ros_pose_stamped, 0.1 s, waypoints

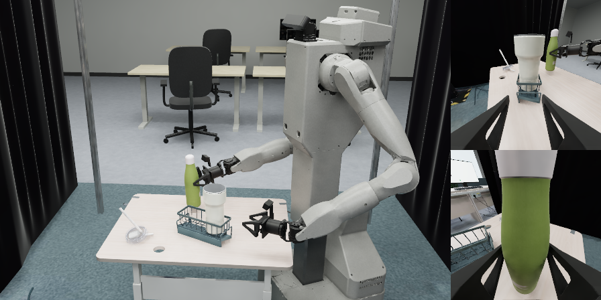R 551 -198 159, 97 15 -17, 15 -99 -1, 70. L 430 224 142, 65 -76 -5, -76 -65 -1, 58. Camera 1021 1658 1012, -30 -89 -34, -95 32 0
right_pose: {position: {x: 0.5507, y: -0.1979, z: 0.1590}, orientation: {x: -0.763, y: -0.055, z: -0.642, w: 0.051}}
right_gripper: {position: 0.0705}
left_pose: {position: {x: 0.4304, y: 0.2238, z: 0.1423}, orientation: {x: 0.657, y: -0.307, z: 0.627, w: 0.285}}
left_gripper: {position: 0.0577}

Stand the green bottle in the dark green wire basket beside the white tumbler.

right_pose: {position: {x: 0.5711, y: -0.1327, z: 0.2457}, orientation: {x: -0.750, y: -0.098, z: -0.649, w: 0.084}}
right_gripper: {position: 0.0291}
left_pose: {position: {x: 0.4305, y: 0.2238, z: 0.1422}, orientation: {x: 0.656, y: -0.311, z: 0.628, w: 0.280}}
left_gripper: {position: 0.0583}
